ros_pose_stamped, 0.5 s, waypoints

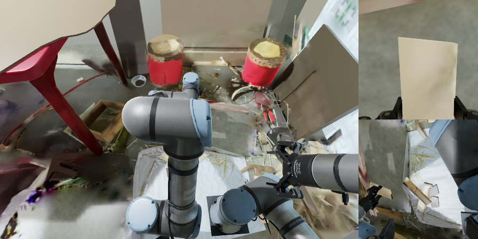R 75 -243 434, 37 29 -88, -92 21 -32, 88. L 530 -55 61, -1 0 -100, -42 -91 0, 64. Camera -101 29 1006, 55 -2 -84, -7 -100 -2
right_pose: {position: {x: 0.0754, y: -0.2433, z: 0.4336}, orientation: {x: -0.630, y: 0.738, z: -0.010, w: 0.242}}
right_gripper: {position: 0.0876}
left_pose: {position: {x: 0.5301, y: -0.0546, z: 0.0614}, orientation: {x: -0.977, y: 0.214, z: 0.008, w: 0.001}}
left_gripper: {position: 0.0640}

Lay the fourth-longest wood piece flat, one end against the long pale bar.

right_pose: {position: {x: 0.0754, y: -0.2432, z: 0.4337}, orientation: {x: -0.630, y: 0.738, z: -0.010, w: 0.243}}
left_pose: {position: {x: 0.5623, y: -0.0684, z: 0.0401}, orientation: {x: -0.990, y: 0.138, z: 0.002, w: -0.001}}
left_gripper: {position: 0.0244}
